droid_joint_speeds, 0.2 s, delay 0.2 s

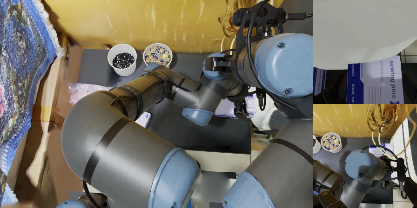R joints -41 -55 -111 -86 70 42, 371 -143 442, 46 0 -89, 4 -100 2, 88. L joints -118 -116 -114 -26 65 58, 414 -259 69, 0 -47 -88, -100 0 0, 80. Camera 69 -3 1028, 32 5 -95, 8 -100 -3

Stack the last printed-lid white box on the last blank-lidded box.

[0.00, 0.00, 0.00, 0.00, 0.00, 0.00, 0.00, 0.06, 0.20, -0.02, -0.19, -0.03, 0.06, 0.00]
